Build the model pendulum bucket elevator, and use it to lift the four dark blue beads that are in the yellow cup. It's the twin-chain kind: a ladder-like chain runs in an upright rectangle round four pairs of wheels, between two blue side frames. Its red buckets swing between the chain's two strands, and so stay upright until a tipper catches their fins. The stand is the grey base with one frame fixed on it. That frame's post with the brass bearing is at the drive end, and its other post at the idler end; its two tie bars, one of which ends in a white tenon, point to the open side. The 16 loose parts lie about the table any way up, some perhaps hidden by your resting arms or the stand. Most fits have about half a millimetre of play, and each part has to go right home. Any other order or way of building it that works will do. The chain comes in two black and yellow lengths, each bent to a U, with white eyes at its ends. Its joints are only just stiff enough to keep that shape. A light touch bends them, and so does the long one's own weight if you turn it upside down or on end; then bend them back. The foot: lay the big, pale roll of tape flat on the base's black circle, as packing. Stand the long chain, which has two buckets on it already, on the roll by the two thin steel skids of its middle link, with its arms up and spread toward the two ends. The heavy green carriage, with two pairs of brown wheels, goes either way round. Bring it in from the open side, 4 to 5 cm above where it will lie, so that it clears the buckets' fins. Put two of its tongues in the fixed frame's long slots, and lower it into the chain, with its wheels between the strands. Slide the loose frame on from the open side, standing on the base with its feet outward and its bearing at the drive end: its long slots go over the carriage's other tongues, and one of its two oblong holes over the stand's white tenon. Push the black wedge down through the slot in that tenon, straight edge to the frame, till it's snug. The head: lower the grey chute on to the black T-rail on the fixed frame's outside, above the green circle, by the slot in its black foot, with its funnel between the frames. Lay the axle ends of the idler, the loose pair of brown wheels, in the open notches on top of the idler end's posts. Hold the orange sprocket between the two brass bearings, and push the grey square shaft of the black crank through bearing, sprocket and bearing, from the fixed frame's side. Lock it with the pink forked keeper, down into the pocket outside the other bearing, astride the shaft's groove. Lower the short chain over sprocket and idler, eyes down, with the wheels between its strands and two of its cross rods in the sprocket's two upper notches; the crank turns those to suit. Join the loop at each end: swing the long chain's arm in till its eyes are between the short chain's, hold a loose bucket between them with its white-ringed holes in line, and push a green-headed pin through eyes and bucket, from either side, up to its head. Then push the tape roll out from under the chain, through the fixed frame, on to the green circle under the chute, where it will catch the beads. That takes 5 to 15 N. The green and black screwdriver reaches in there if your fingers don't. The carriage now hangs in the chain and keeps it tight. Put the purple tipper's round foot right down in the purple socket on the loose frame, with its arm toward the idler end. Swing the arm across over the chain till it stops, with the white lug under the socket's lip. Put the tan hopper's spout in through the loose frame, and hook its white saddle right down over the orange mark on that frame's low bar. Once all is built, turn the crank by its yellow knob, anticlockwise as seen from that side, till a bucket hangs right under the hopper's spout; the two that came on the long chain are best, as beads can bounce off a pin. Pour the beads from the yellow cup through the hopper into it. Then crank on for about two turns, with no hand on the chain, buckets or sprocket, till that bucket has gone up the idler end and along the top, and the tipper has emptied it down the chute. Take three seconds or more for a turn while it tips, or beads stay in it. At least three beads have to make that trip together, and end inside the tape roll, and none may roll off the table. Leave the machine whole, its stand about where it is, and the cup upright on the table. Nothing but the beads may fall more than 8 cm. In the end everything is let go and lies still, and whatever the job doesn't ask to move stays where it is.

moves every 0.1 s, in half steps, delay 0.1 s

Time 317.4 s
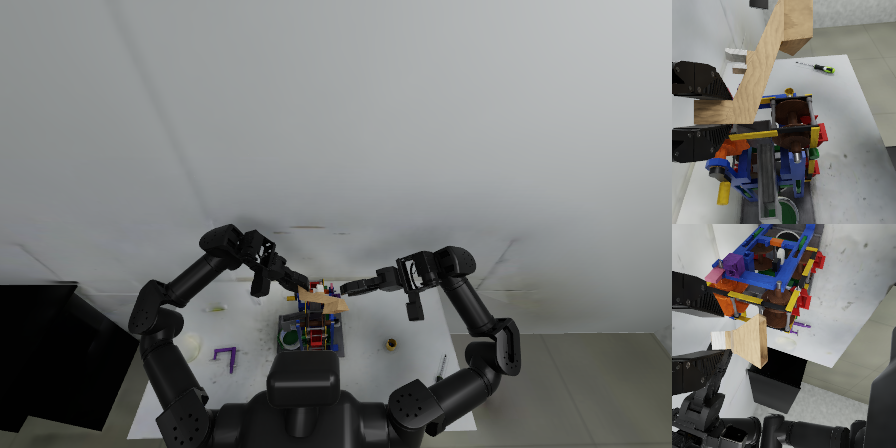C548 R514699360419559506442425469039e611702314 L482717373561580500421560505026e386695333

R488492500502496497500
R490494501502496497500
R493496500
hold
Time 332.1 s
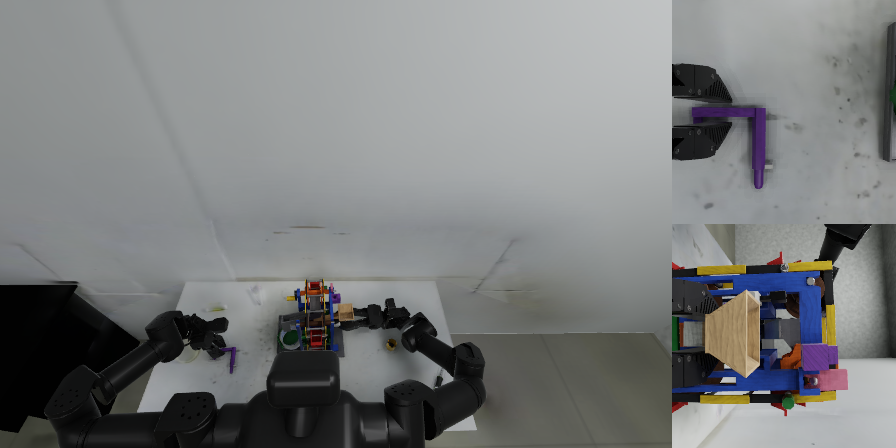C548 R508769368400500492492503600030e606731306 L394805351519598502510500401023e355705278

R501512498
R501512498
R501514498
R501516498
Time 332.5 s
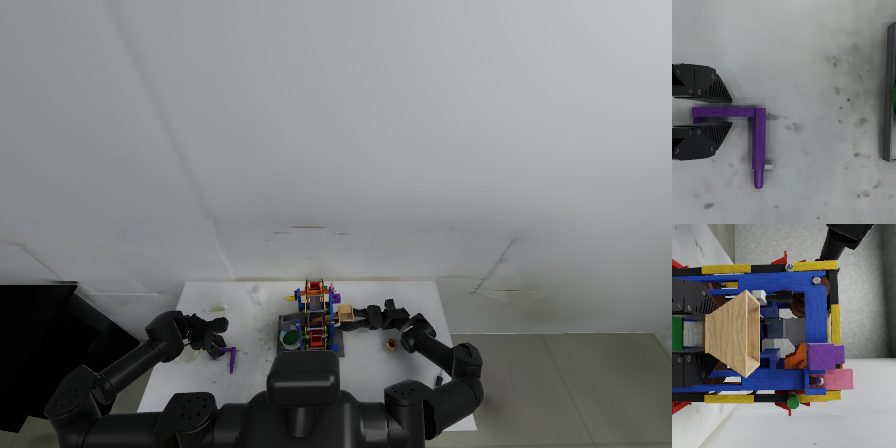C548 R508770368400499492492503600030e605732306 L394805351519598502510500401023e355705278

R501514498
R500500500500500500490
hold
hold
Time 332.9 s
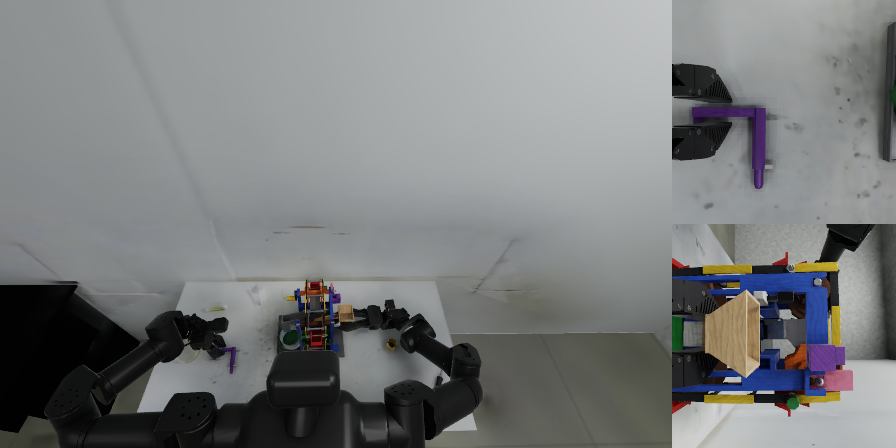C548 R508771368400499491491502600030e605733307 L394805351519598502510500401023e355705278

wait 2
R500502500501502498490
R501502498503504499490
R501504498
R501506498501502498490
R500506500
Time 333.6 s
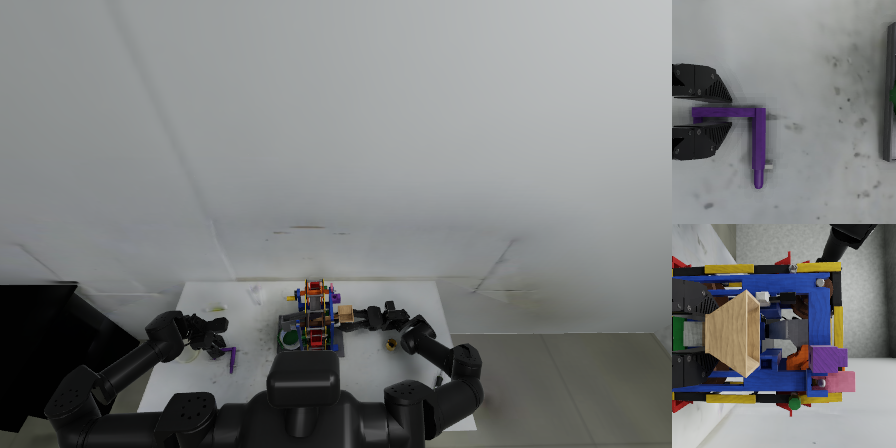C548 R508771368400499493493502600030e605733306 L394805351519598502510500401023e355705278

R500508500
R500510500
R500512500
R502512501
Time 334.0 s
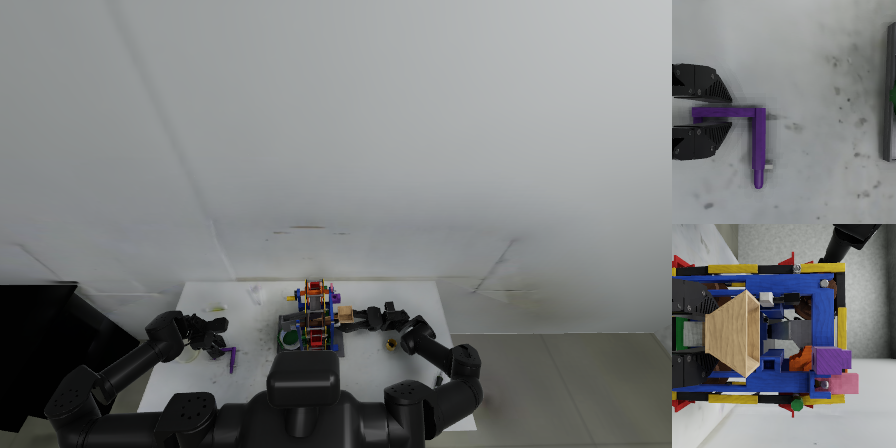C548 R508772368400500493493500600030e605734306 L394805351519598502510500401023e355705278

R500510500
R500500500500500500490
hold
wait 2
R500500500500500500514 L500500500500500500478
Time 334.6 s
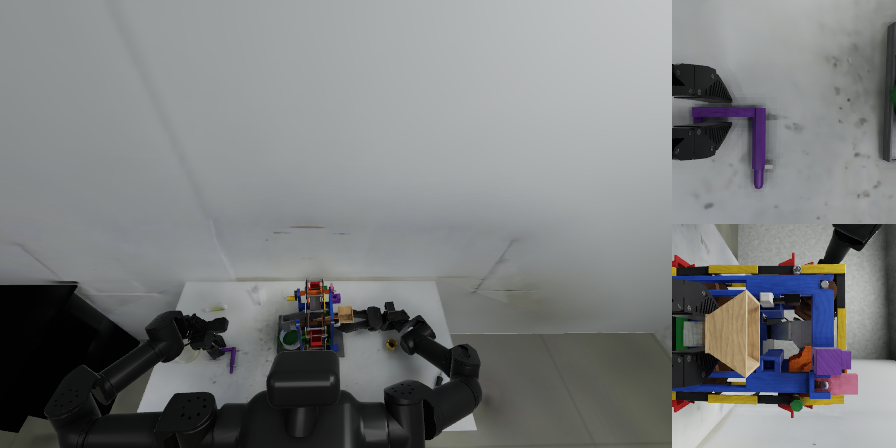C548 R508772368400499493493500600030e604734306 L394805351519598502510500401023e355705278

R500500500500500500510 L500500500500500500478
R500500500500500500509 L500500500500500500485
L500500500500500500490
L500500500500500500490
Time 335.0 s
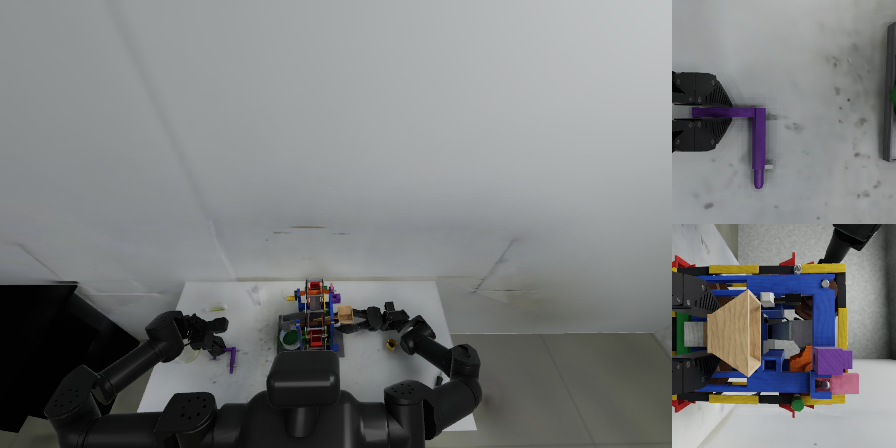C548 R508773368400500493493500600039e604734306 L394805351519598502510500401011e355705278

L500500500500500500490
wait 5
R525500502 L500476500
R550502504 L500452500
R567502508 L503434507506504499490
R567502508 L509434508507506500490
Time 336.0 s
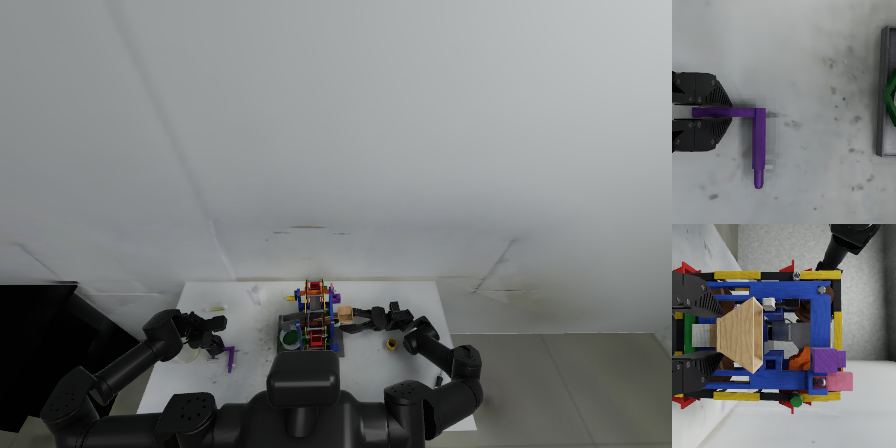C548 R514772368400499492492500600039e605733305 L394799350519598502510500400011e355703276

R566488510495504497500 L521432512515514503490
R564474511490504493500 L532432514524524504490
R539476506494502494500 L523456508516518501490
R522450510488506490500 L523462508515516503490
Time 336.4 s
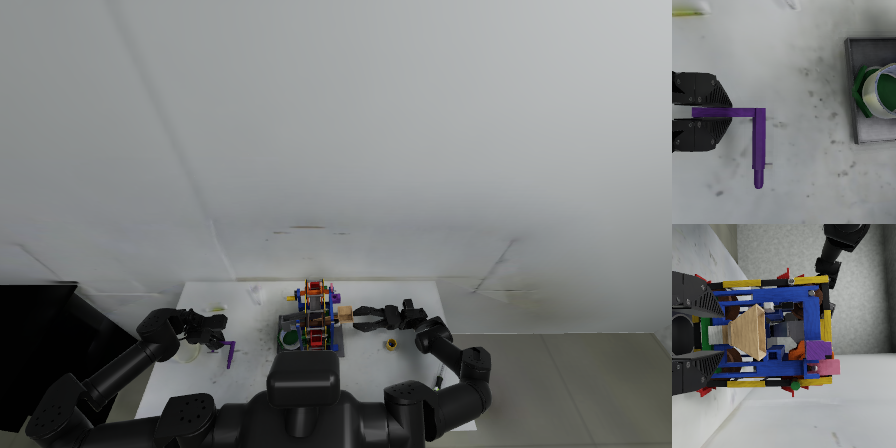C548 R526770370400502494494505600039e610727302 L398787352518598510499510401011e355700272

R518424509474508485500 L528454511521522504490
R512394508473510480500 L539442514526528505490
R490388501475508476500 L538442515527528506490
R472400491484506480500 L534450513524524504490
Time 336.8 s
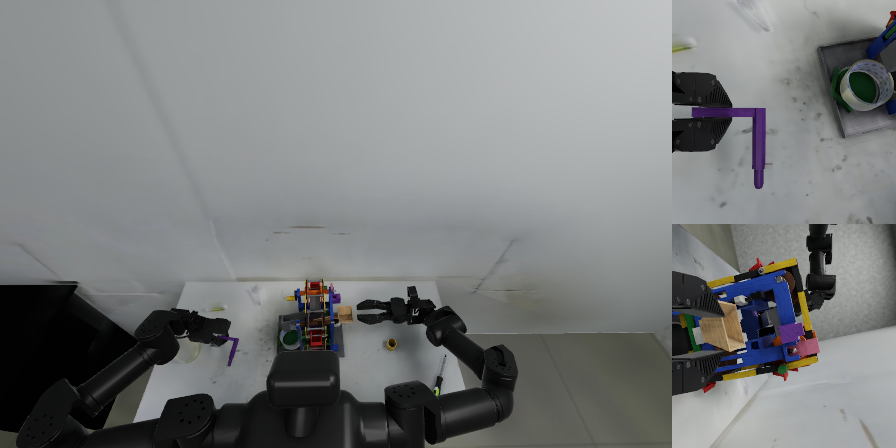C548 R529757371401514499503524597039e617712296 L404778354518596521483524404011e355698268

R462418489493506486500 L528458509519520503490
R456432483492504487500 L525462509518518502490e502482487
R473454490496500492500 L516474508512512500490e501484491
R472452491497502491500 L515478503511512502490
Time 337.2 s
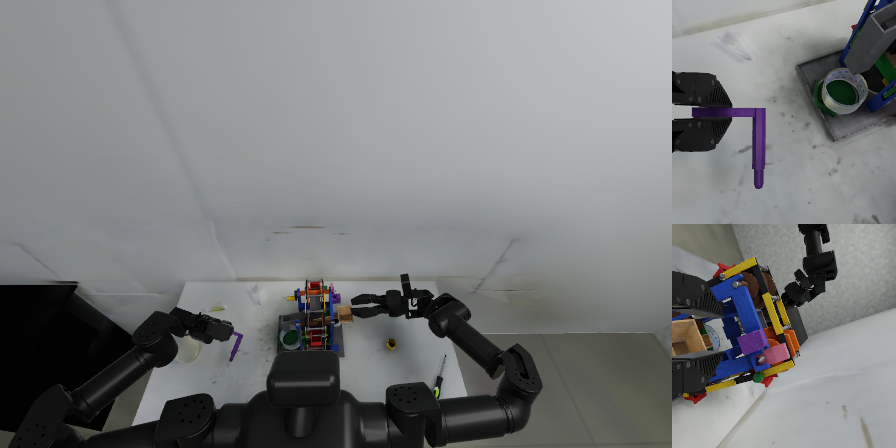C548 R523744370403524502510532594039e621702291 L409770356519593531470535411011e355697265

R466448490492506487500 L519472503515516503490
R456428483494504487500 L524464507517518504490
R473452490497502491500 L514474507511510502490
R471454490497500491500 L517474507512512500490
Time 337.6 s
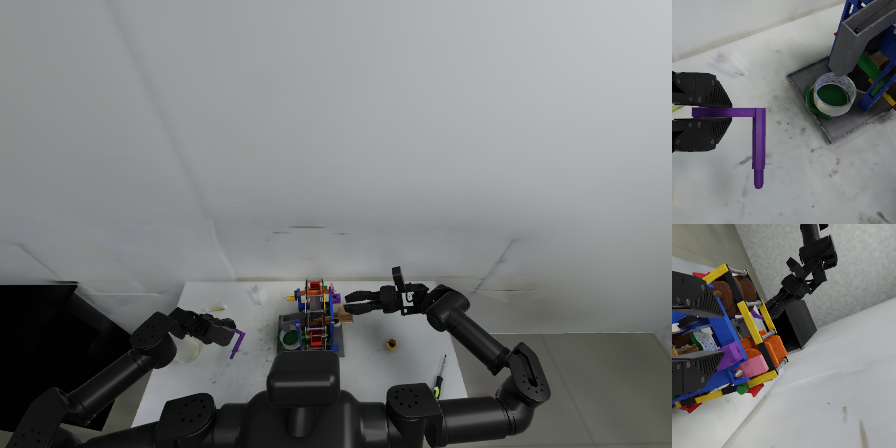C548 R516733368405532504516536592039e621698291 L413765357520591537460542418011e355695263

R459452490492504487500 L522468507515516503490
R448434485494504487500 L525460509518518505490
R469454489498502492500 L516474505513510502490
R458472491500502493500 L516474505512512500490
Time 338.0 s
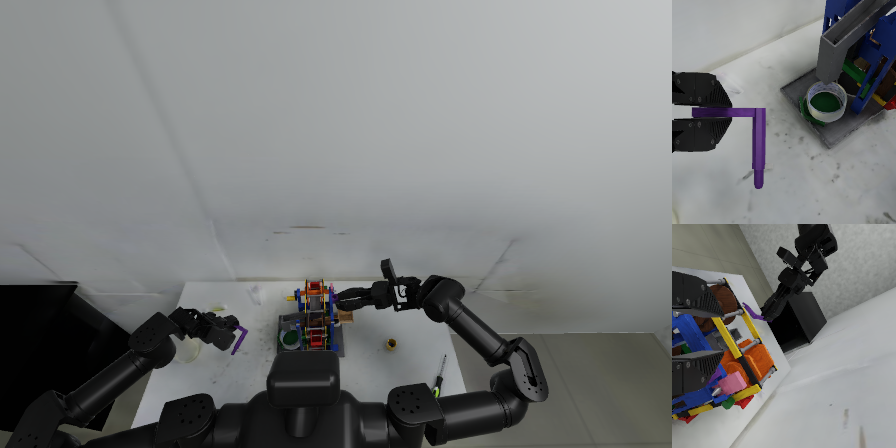C548 R509725366409540505522540589039e619698296 L417759359523587543452548427011e355695262

R441488492497506491500 L519468508515516503490
R423482483496502492500 L524460511519518503490
R453486488 L516474505511510502490
R454492489498500496500 L516476505511512502490
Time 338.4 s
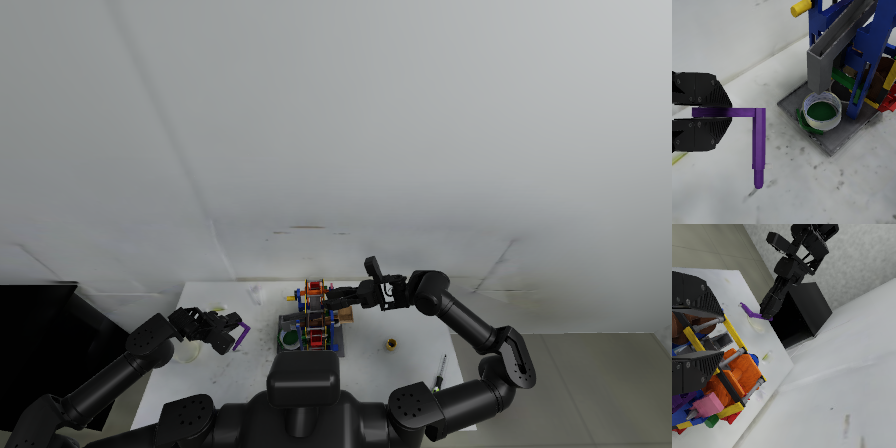C548 R498722364411546507528541587039e616700305 L420753360526583549444554437011e356694261

R441500495497506493500 L522468507515516503490
R425502487494504494500 L525462509518518502490
R451502487 L516474505511510502490
R450500489498502496500 L516474505511510502490
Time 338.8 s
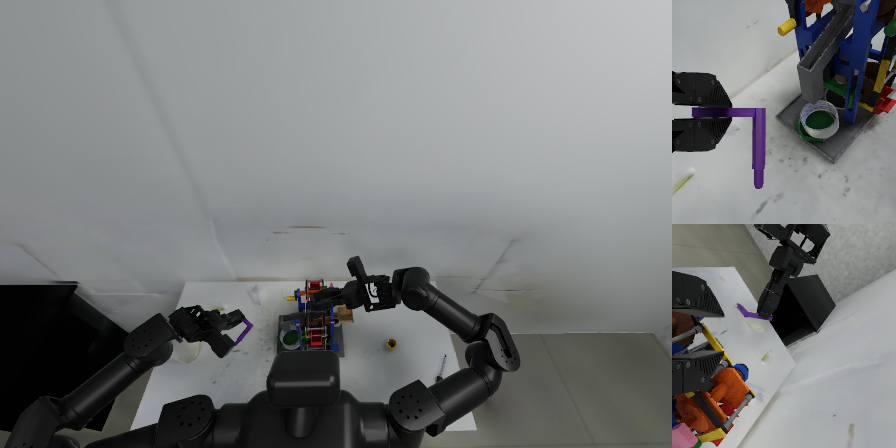C548 R487723363413549509533542584039e611702315 L424748361529580553438558448011e356694261

R439500494497506493500 L522468507515516503490
R424502484494504494500 L528462509518520502490
R452500490 L516474505512512500490
R452502490496502495500 L514474507512512503490e500492500
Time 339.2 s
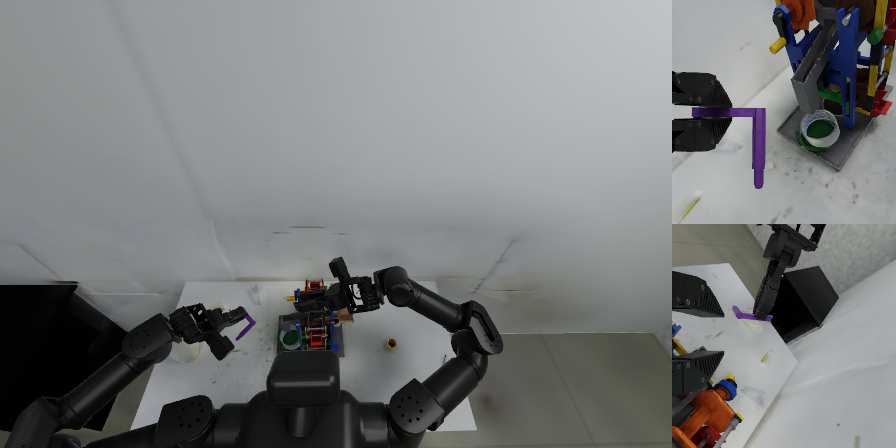C548 R476723363416553511538543582039e604703323 L427743362533576556432561459011e356694261

R438502495496506492500 L519466508515514503490
R423502486494504494500 L523464508517518504490
R452500490 L516478505511512502490
R453502491498502496500 L517474507512512500490
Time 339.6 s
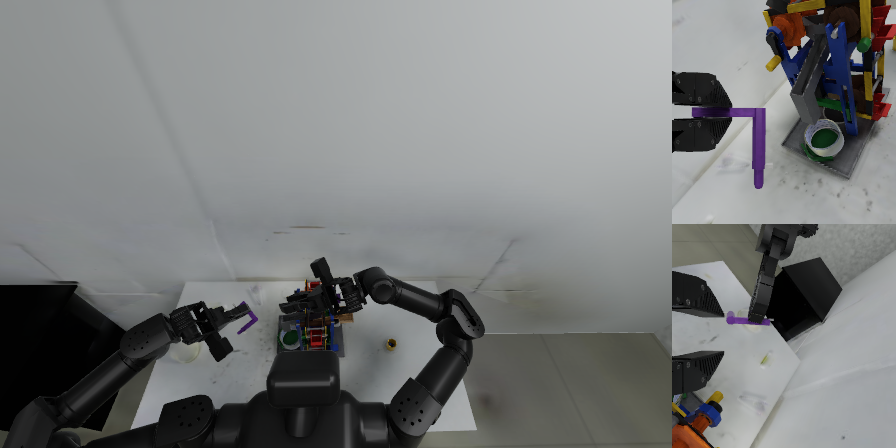C548 R464724361418556513543544579039e594702333 L431737364537571560427562472011e355694262

R440502496496506492500 L522466507515516503490
R427504488496504492500 L523462508517518504490
R451502491e450502529 L516474505512510500490
R481502492e479506510 L517470507513512502490
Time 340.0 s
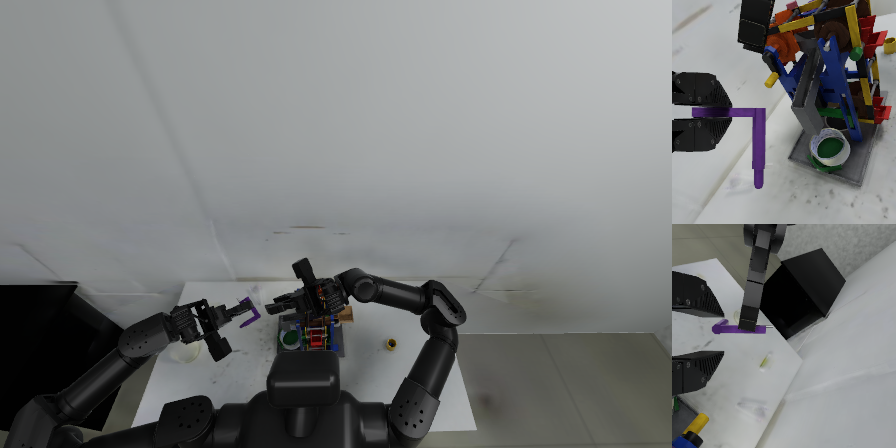C548 R453724360421560514547544576039e584702340 L435731365542566562424563485011e355694264

L524464507517518504490
L526462508518518502490
L513476506509510501490
L509482504507508500490
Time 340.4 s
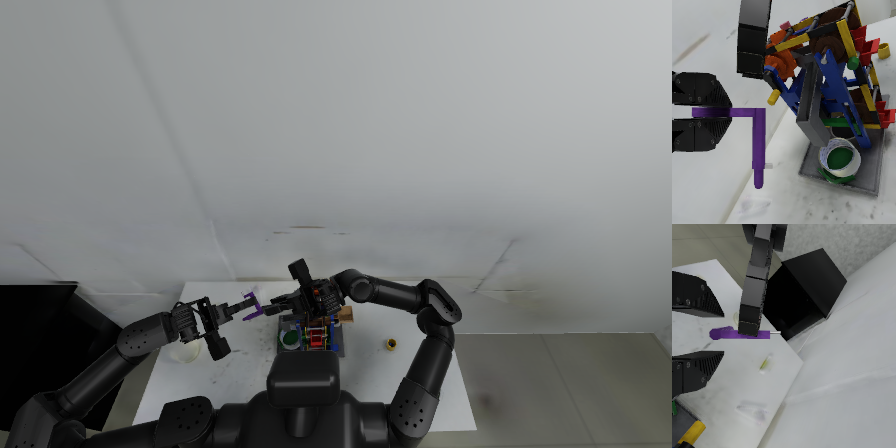C548 R451724360421560514547544576039e582702341 L439726366548560564422562499011e355695266

L512480503509508501490
L512480503509508501490
L511482502506508502490
L509486501506506502490
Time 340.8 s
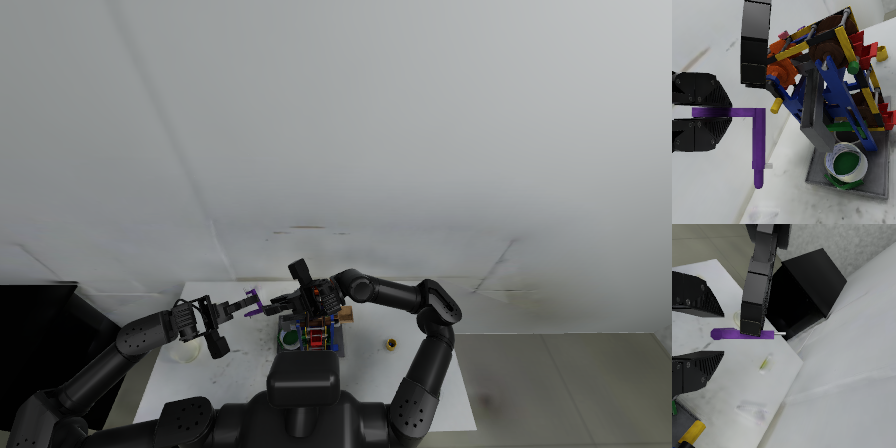C548 R451724360421560514547544576039e582702341 L441723367551558564421562506011e355695268

L508486503506506502490
L509486501507506500490
L508486503507506500490
L506490499504504501490
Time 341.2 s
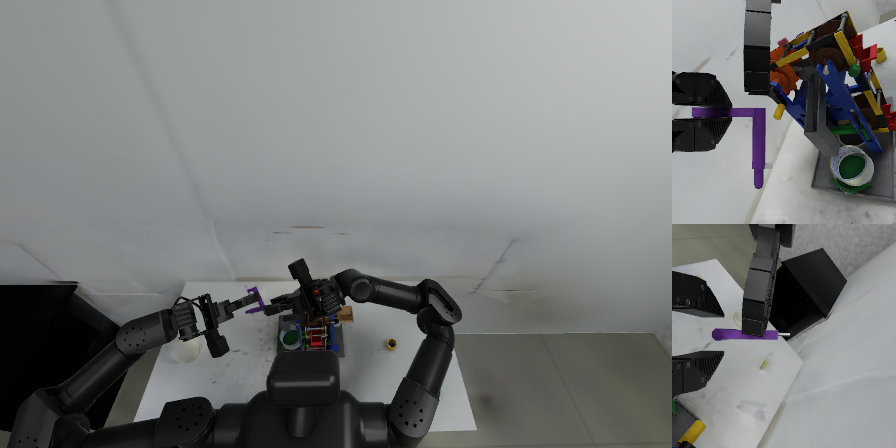C548 R451724360421560514547544576039e582702341 L442720367552556564421561512011e355695269

L503494499
L503496499
hold
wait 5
R489510502498500499488
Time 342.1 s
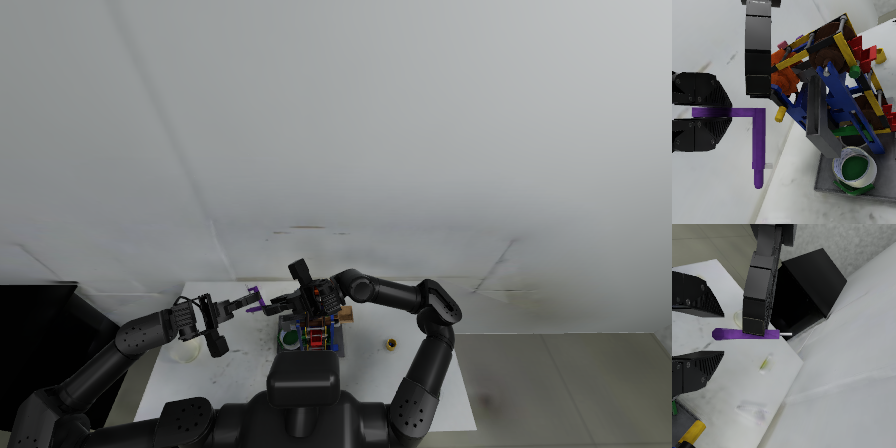C548 R451724360421560514547544576039e582702341 L443719367553555565421560514011e355695269

R476520503500500500488
R481518504500500500491
R482516502
R480514506
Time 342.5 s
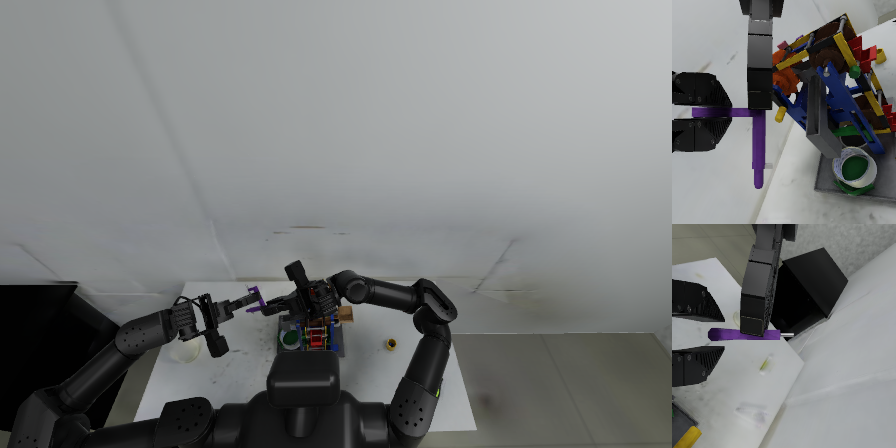C548 R448727360422560514547544577028e579704342 L443719367553555565421560514011e355695269

R479516503
R489510502
R491508503
R488508504
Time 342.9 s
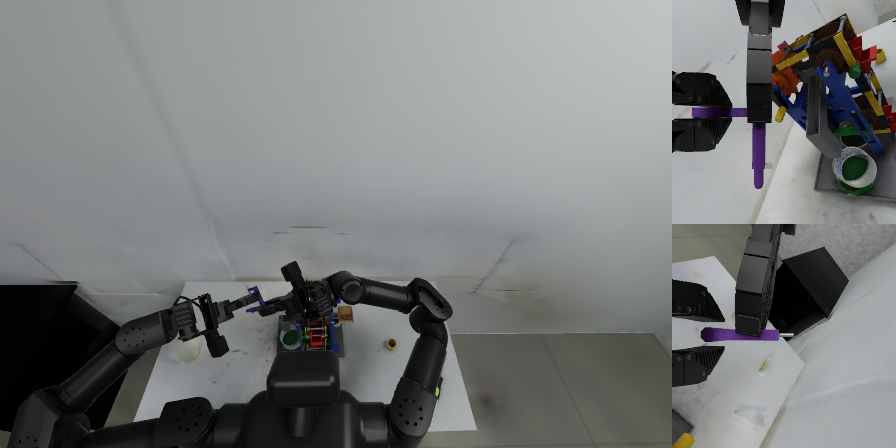C548 R445729360422561514547544577028e577705343 L443719367553555565421560514011e355695269

R486510503
R486512503
R488512504
R492508502
